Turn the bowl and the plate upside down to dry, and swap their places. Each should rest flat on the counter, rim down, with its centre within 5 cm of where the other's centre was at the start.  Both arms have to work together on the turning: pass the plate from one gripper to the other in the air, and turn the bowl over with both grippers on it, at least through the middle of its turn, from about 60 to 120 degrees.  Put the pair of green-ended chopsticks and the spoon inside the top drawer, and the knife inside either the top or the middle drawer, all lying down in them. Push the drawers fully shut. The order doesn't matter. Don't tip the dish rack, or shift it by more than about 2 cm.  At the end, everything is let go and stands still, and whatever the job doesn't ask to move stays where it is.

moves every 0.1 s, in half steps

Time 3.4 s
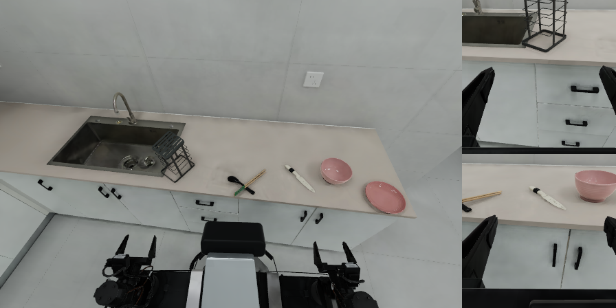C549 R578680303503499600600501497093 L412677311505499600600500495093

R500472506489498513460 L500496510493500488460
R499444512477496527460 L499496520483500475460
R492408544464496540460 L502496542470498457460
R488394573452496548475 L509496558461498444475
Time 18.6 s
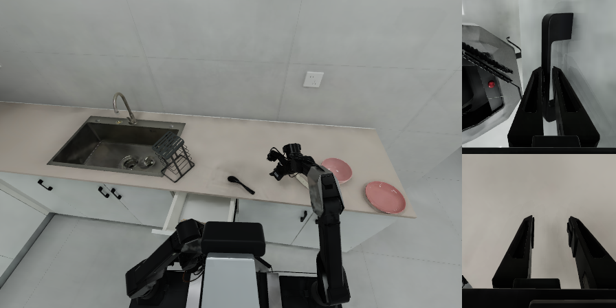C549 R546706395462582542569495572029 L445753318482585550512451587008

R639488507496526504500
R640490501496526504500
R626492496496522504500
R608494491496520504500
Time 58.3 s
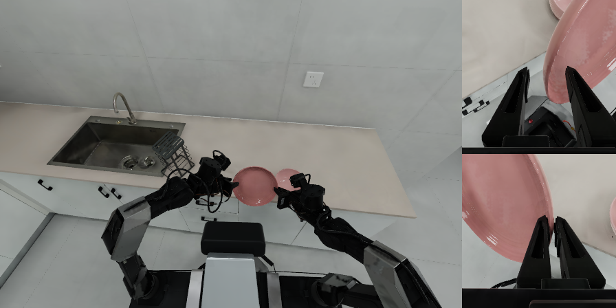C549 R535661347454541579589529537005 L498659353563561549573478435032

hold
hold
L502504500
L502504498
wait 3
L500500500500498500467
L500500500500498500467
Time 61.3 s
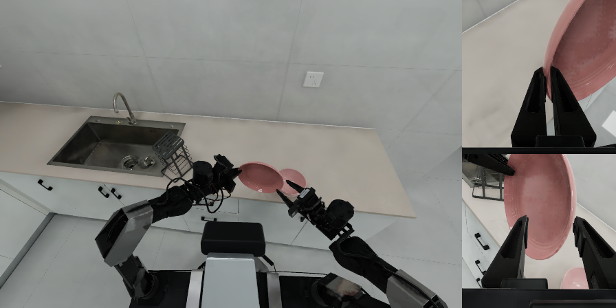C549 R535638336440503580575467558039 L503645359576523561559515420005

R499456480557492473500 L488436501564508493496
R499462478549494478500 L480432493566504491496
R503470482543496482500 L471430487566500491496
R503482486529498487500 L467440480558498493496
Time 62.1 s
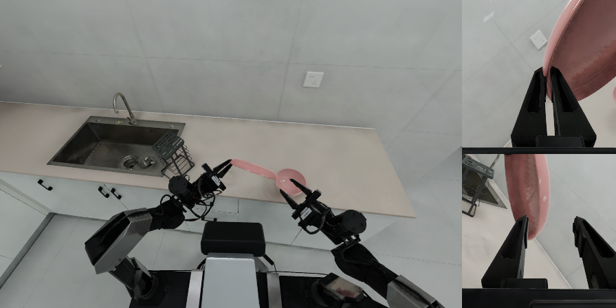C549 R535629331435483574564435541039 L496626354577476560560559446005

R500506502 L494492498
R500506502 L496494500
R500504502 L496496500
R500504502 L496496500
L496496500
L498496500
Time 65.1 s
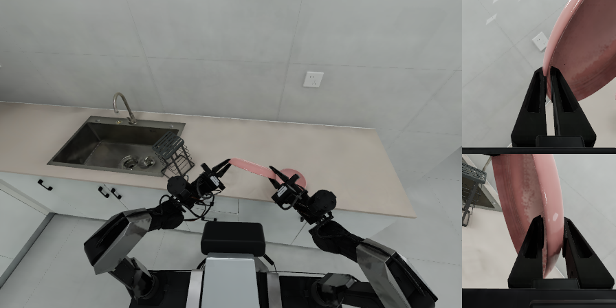C549 R524628346438483577567438540014 L495625354576475560561559447004

R502500502500502500487
hold
hold
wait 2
L500502500500500500530
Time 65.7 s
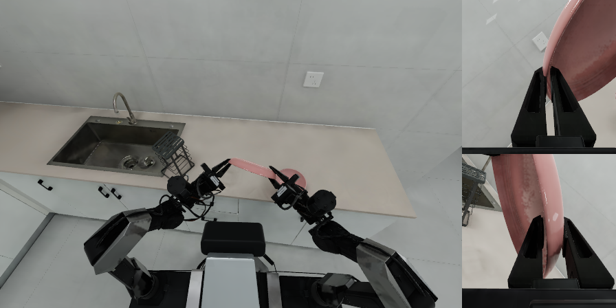C549 R524628346439483577568438540014 L495625354576475560561559447008

L500502500500500500530
L492504494496500504522
R498498496 L483506489494500506500
R513508521502506494490 L473514481483500513500
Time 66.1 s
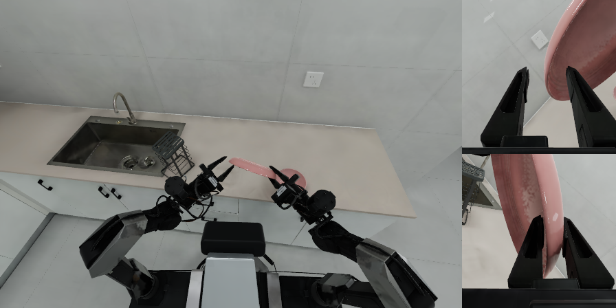C549 R524629347439483578567437539014 L493626352577479560559559445033

R528518545503514488490 L467526480473500517500
R556536581503530480490 L480530491463500516500
R575548602505538472490 L496528504456498510500
R592558610501542470490 L513534517452496508500
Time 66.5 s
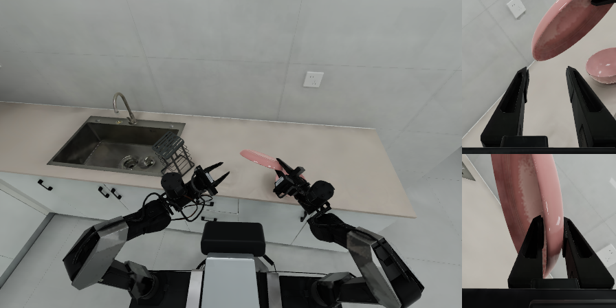C549 R535635362453489588562426524014 L490632351578503562554547430033

R599562605499540470490 L523540523450494508500
R607560595499538470490 L531544528448490509500
R614560586497538470490 L537546528446490509500
R622562576495538472490 L535548522446486509500
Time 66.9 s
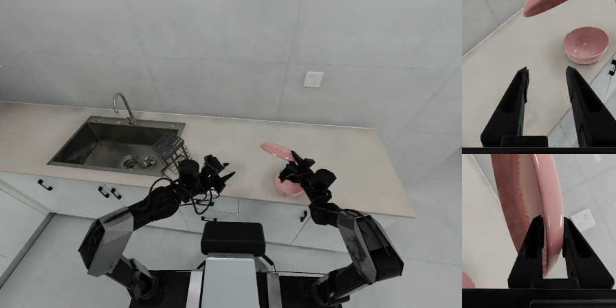C549 R555647379475498597549413510014 L496640356573530561557521421033

R624564570493536472490 L529550521448484509500
R627566558491534472490 L525550513450482508500
R631568550491534474490 L518552509450480510500
R634568539489532475490 L512552499453478512500
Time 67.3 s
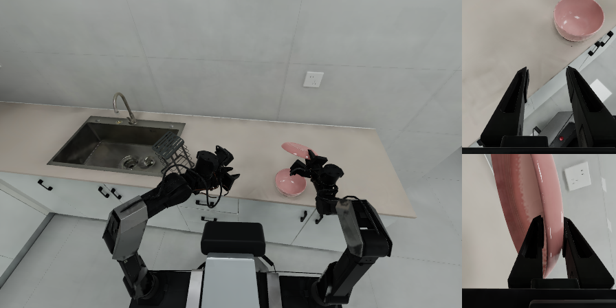C549 R579659390498506600532405506014 L499650358563555555568496426033

R636568533487532475490 L506552498455474514500
R639570521485532477490 L500552490455472516500
R639570513485530477490 L495554484457472516500
R634570503485528479490 L485552479459470518500
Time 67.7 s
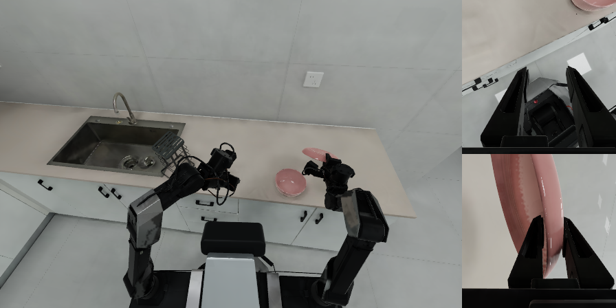C549 R605672394519514597516402511013 L497660355546577545582482446033

R632570495485528479490 L479552475461468520500
R610574491485522485490 L477544475469470520500
R588578490487518489490 L477540475475474519500
R546572494494510494490 L483526481483482513500
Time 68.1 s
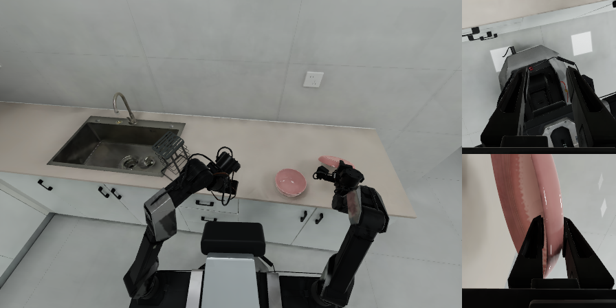C549 R624685392534518592507402516013 L492668350528590534593483468033

R518570497 L489518489490488508500
R502554498 L496510494496494504500
R500538498 L500504496
R500522498
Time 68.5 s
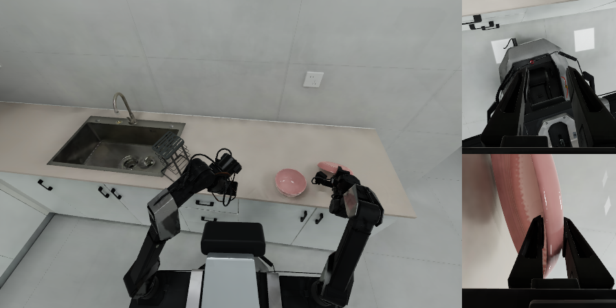C549 R625695392535520591508402518013 L491669349525591533594484472033

R500510500 L500504500
R500506500 L500506500
L500504500
hold
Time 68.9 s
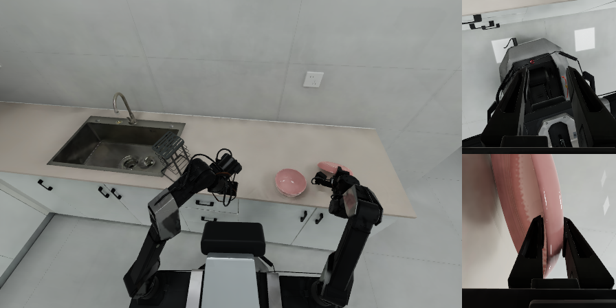C549 R625695392535519592507402518013 L492669349525591533595484472033

hold
hold
hold
R498504494494500502540
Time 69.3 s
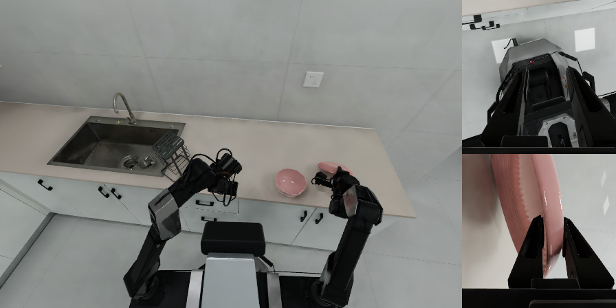C549 R625695392535519592507402518017 L492669349525591533595484472033

R496510490488500505540
R494512490486500505533
R496506490486500505513
R498504492486500507500
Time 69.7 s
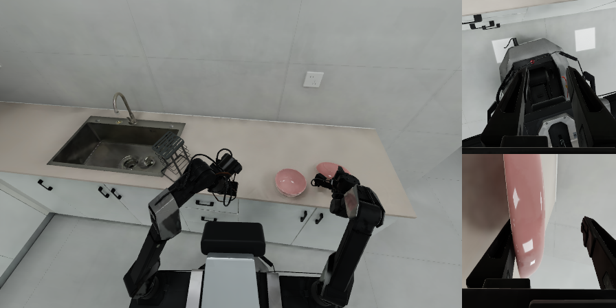C549 R624699390534531589511405528053 L492669349525591532595484472033

R498502494486500505500
R498506496488500505500
R498514494488500505500
R498524492486500507500
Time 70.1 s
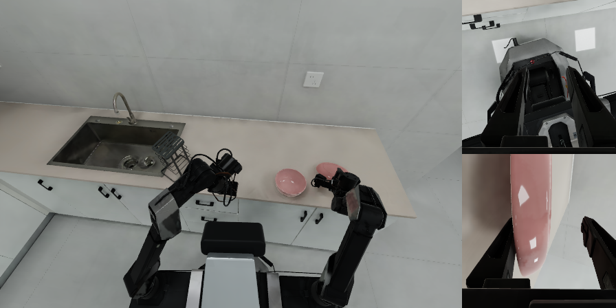C549 R624702389533538586514408536053 L492669349525591533595484472033

R498526492484500507500
R498526494486500505500
R498524494486500505500
R498528494486500507500
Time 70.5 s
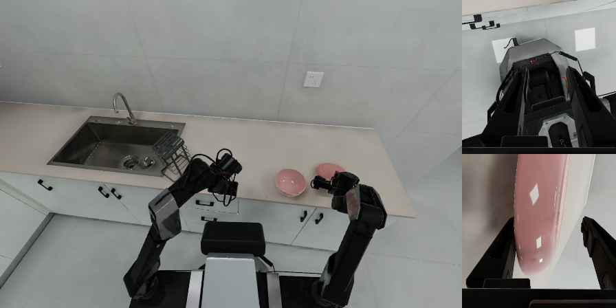C549 R623707387531548582518412545053 L492669349525591533595484472033

R498530494484500507500
R495520486490500502500
R493510478
R489504471
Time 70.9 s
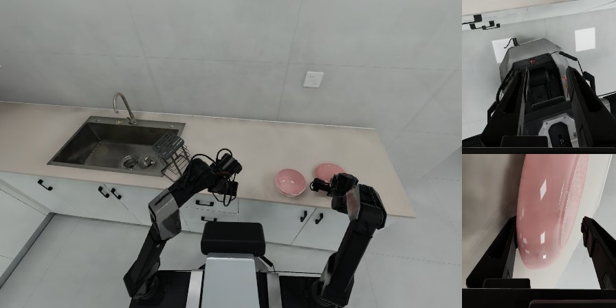C549 R622712384530554578520416551053 L492669349525591533595484472033

R488500469
R489496471
R489496471
R488496467
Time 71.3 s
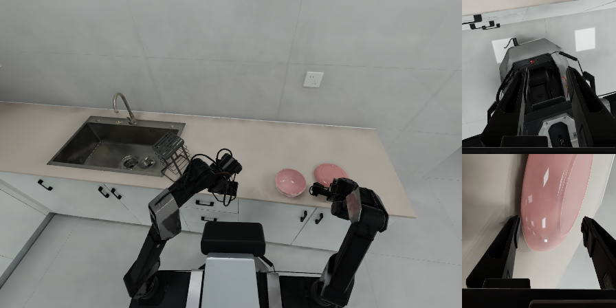C549 R619712379530555578520416551053 L492669349525591533595484472033

R486492465
R491482476494500502500
R495474486488500505500
R491446488485504513500
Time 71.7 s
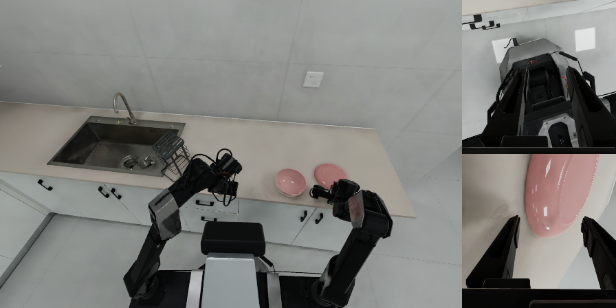C549 R618710373528561574523421557053 L492669349525591533595484472033

R485424481481506519500
R465422482488522543500
R447432485495540564500
R434466493498550574500
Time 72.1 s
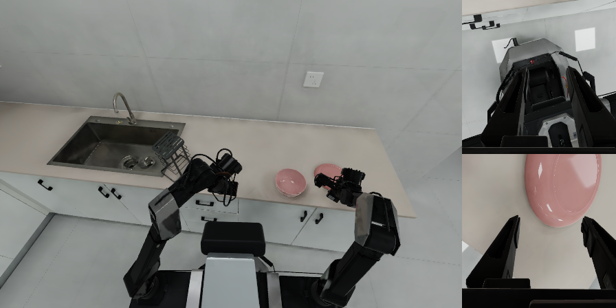C549 R611699369518575564562441552053 L492669349525591533595484472033

R436488501498556576500
R434500501494558574500
R436504497490562573500
R434502493485564571500
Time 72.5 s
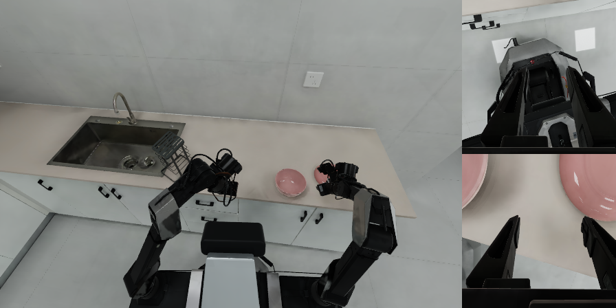C549 R600698369504582558597482519053 L492669349525591533595484472033

R433500491481564569500
R435498489477566565500
R435496485473568561500
R437494481469570558500
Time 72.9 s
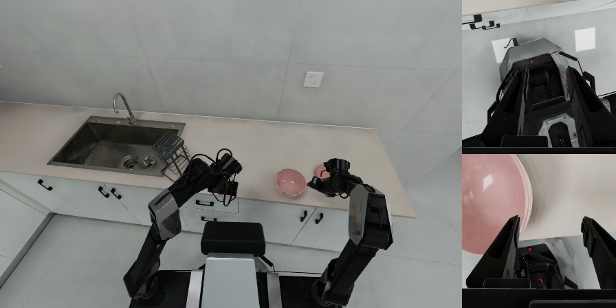C549 R586697367487588545586533460053 L492669349525591533595484472033

R437492479465570556500
R439490477463572552500
R441490475458574550500
R443488473458570544500
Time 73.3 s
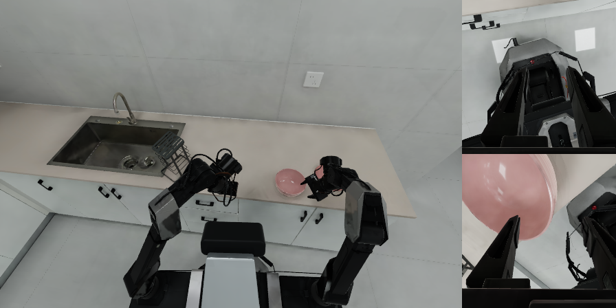C549 R576695363475591534541542419053 L492669349525591533595484472033

R449488475458564536500
R459492482465548526500
R469496490473536519500
R482502499485520511500
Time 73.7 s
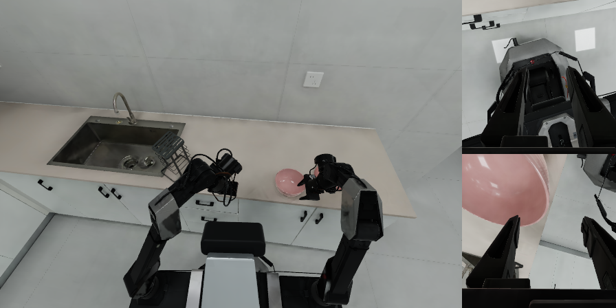C549 R568693359466591523496523403053 L492669349525591533595484472033

R492504504492508504500
R496504504
R496504500
R496502498
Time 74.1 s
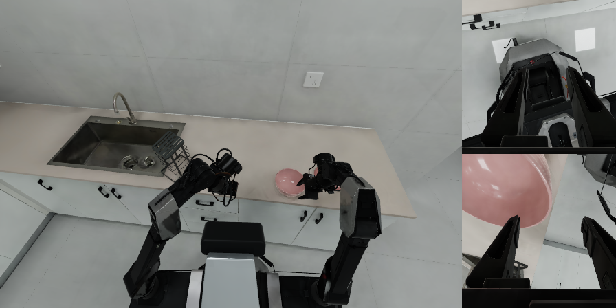C549 R568694360466591522494521402053 L492669349525591533595484472033

R496500496
R496500496
R496500496
hold
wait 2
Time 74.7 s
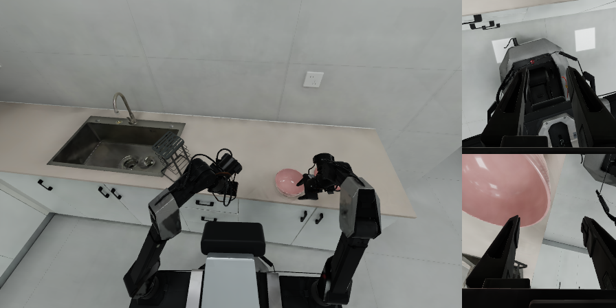C549 R567694360466591522494521402053 L492669349525591533595484472033

R496516504500500500482
R492530508500500500482
R486546509498500500489
R484554509
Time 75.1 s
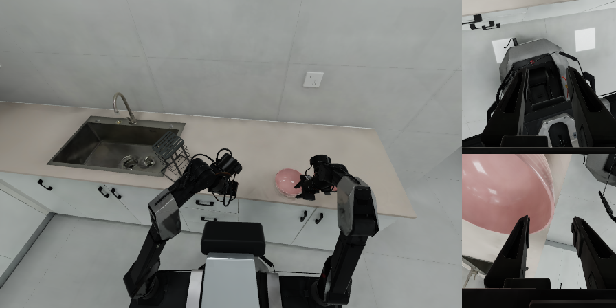C549 R566698361465591522493521403036 L492669349525591533595484472033

R484550507
R488542505
R492528502
R496520500
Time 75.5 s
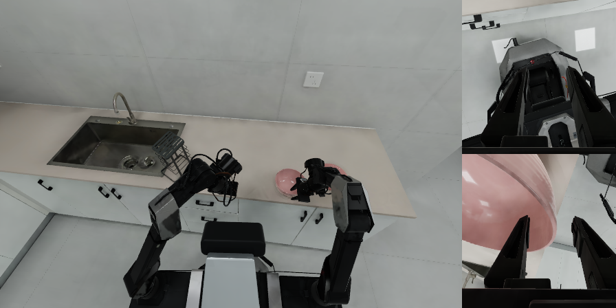C549 R563706363465591521493520402036 L492669349525591533595484472033

R498510500
R500506498
hold
hold
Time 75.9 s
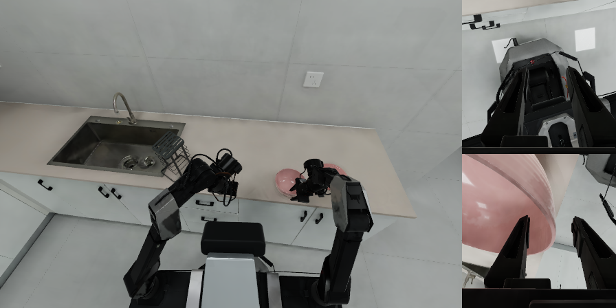C549 R563707363465591521494520402036 L492669349525591533595484472033

hold
hold
hold
R500500500500500500464
R500500500500500500464
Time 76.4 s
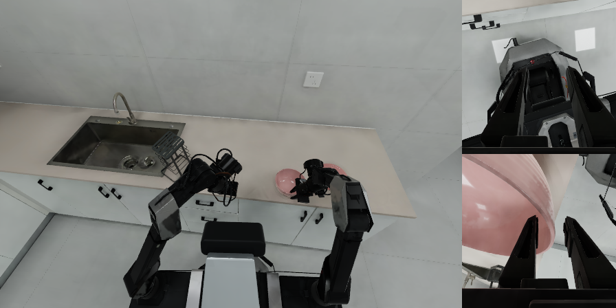C549 R563707363465591521493520402014 L492669349525591533595484472033

R500500500500500500478
R500500500500500500495
R500500500500500500495
R500498500500500500495
R500500500
hold
R500486498
R502472496
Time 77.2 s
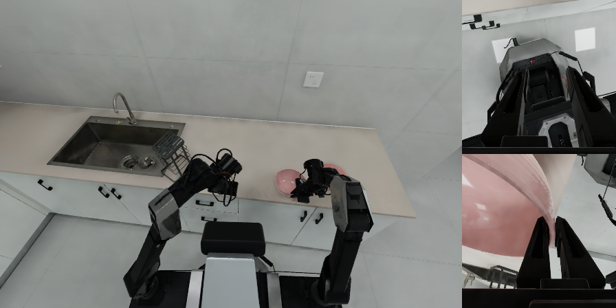C549 R563707363465592520493519402006 L492669349525591533595484472033

R494446490506492496495
R487422485512482491495
R467426486519462485495
R455446488525448479495
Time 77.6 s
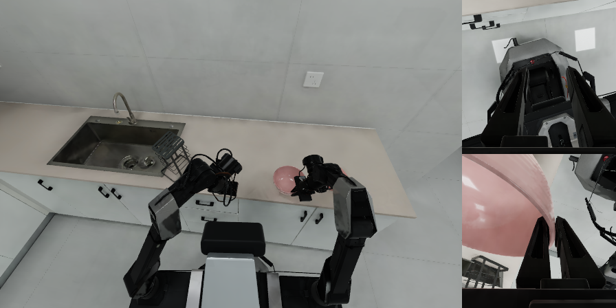C549 R560696359470593520513525404006 L492669349525591533595484472033

R445470489525442477495
R445478487523440477495
R447480487523440475495
R445480485523440475495
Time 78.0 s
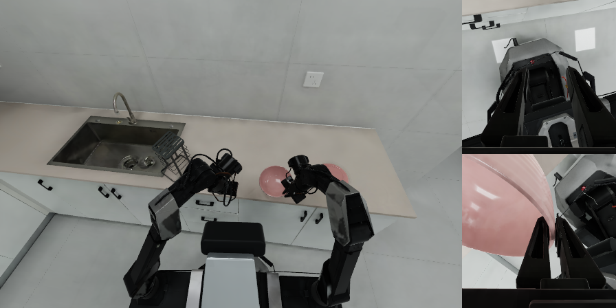C549 R550693356478595523556531423006 L492669349525591533595484472033

R445476483523440477495
R445476483523440477495
R447476483523442477495
R447476479523440477495
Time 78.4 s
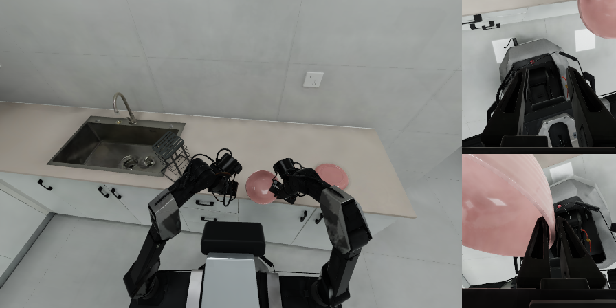C549 R540690353485595529587527459006 L492669349525591533595484472033

R447472477523444477495
R447470477521448479495
R447468481517460485495
R451464486514470491495
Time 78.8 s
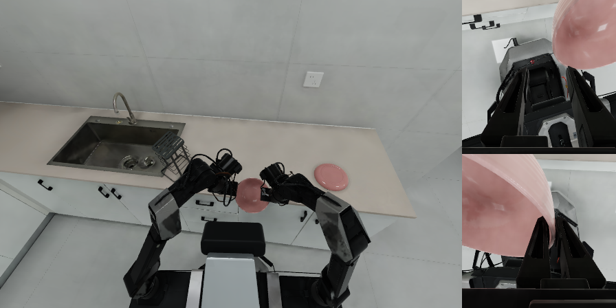C549 R531685348488593535598516492006 L492669349525591533595484472033

R464470492508484496495
R476478497504494500495
R488490501
R494496502
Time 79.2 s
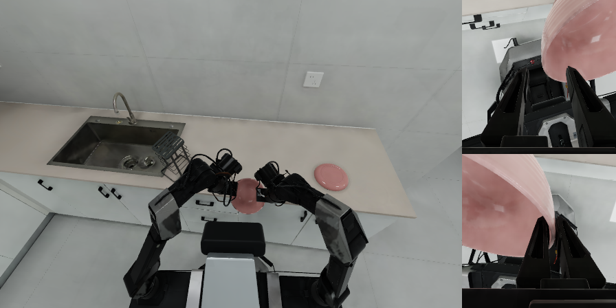C549 R527682347487592537599515498006 L492669349525591533595484472033

R498498502
R498496502
R498496502
R498496502
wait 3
L502512502
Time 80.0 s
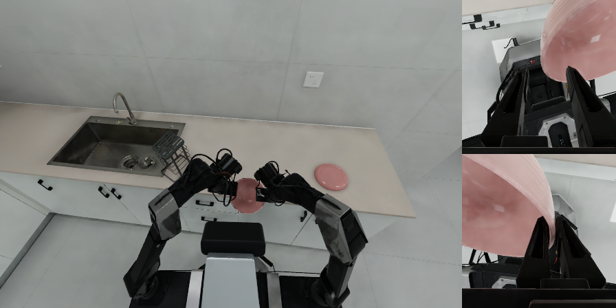C549 R527682347487592537599515498006 L492670349525591533595484472033

L502524506
L502540508498500502500
L505546512
L503540514
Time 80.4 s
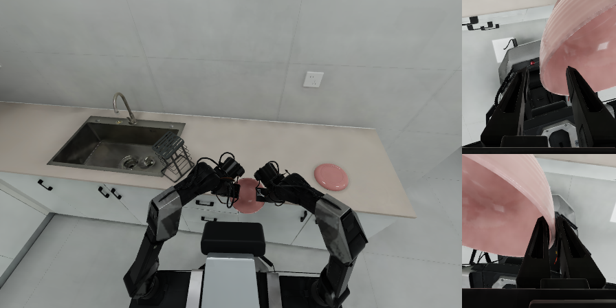C549 R527682347487592537599515498006 L494677351524592532595485472033

L503534512
L502520508
L500512504
L498506502
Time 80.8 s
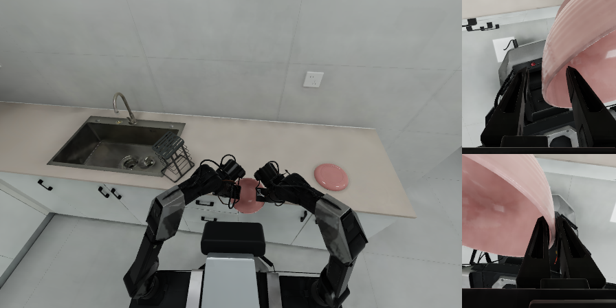C549 R527682347487592537599515498006 L494682352523592532595485472033

hold
L498498502
L498496502
L498496502
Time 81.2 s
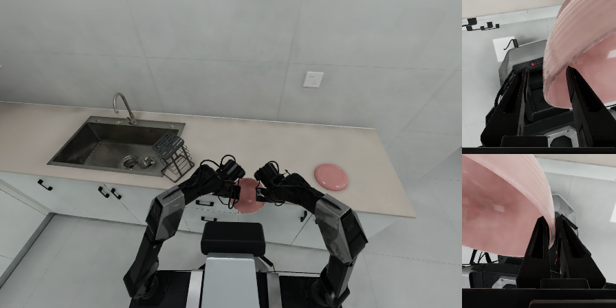C549 R527682347487592537599515498006 L494682352523592532595485472033

hold
hold
hold
L500500500500498500466
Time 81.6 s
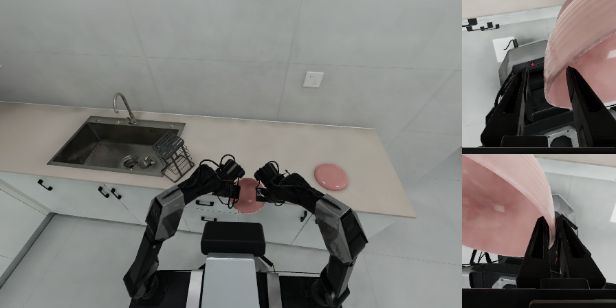C549 R527682347487592537599515498006 L494682352524592532595485472026

L500500500500498500466
L500500500500500502480
L500500500500500500495
L502500500500500500495
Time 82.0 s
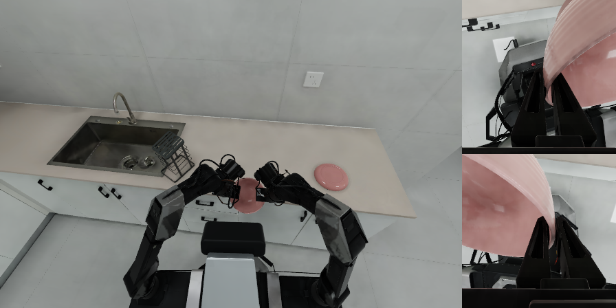C549 R527681347486592537599515498006 L494681352524592532595485472005

L500502500500500500495
hold
hold
R502490502510500498495 L502490502510500500495
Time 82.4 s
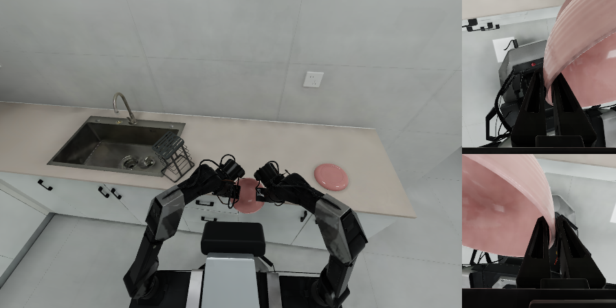C549 R527681348487592538599515498006 L494681353524591533595486472005

R502480504520500497495 L502480504520500497495
R502462502536500494495 L502460504536500494495
R504448502548500494495 L502448502548502492495
R504440498552500491495 L502440500552502491495
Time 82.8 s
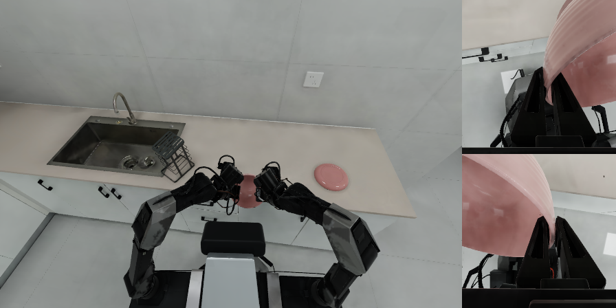C549 R527674350491579561599511500006 L494674355527579556595490469005

R502440496552500491495 L502440498552502491495
R502438496552498491495 L502438498552502489495
R502438496552498493495 L502440498552502489495
R502438496552498493495 L502436498552502491495
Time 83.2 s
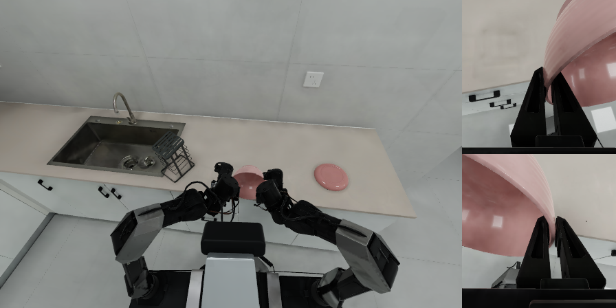C549 R527661351496552586600504503006 L495661356531552580594496466005

R502434496552498493495 L502434498550500492495
R502432494550500492495 L502432496550500490495
R502432494550500494495 L502432498552500489495
R500432496552498493495 L500430498552500491495
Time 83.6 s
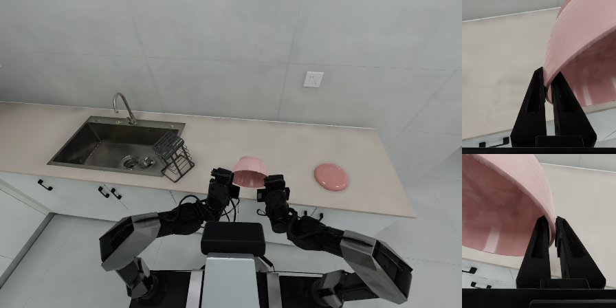C549 R528646351498517598600496503006 L495646356533517593594504466005

R502432496552498493495 L500428498550500490495
R502430496550500494495 L498428496550500490495
R500430496550500496495 L498426498550500490495
R500440500544500496495 L496436500546500490495
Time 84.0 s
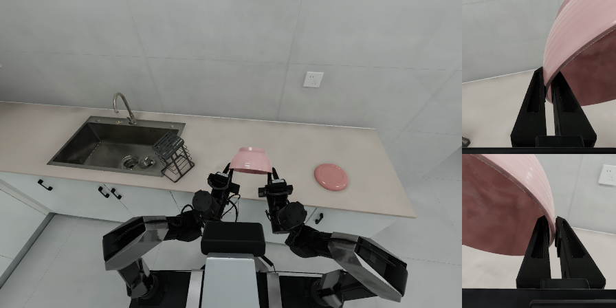C549 R528631350497481598599490501006 L495630355534482592594511467005

R500448500538500496495 L496444502540498490495
R500464502526500499495 L496462504526498493495
R500478502518500499495 L496476504516500495495
R500490502508500500495 L496488504508500498495
